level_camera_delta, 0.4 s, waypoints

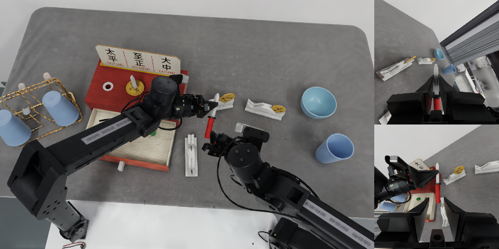R 101 673 245, -34 55 76, 84 54 -2, 36. L 90 683 345, 88 38 30, 48 -77 -43, 10. Camera 876, 2 92 38, 100 -2 0

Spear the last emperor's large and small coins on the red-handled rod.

R500502503500500500501 L500500500500500500490
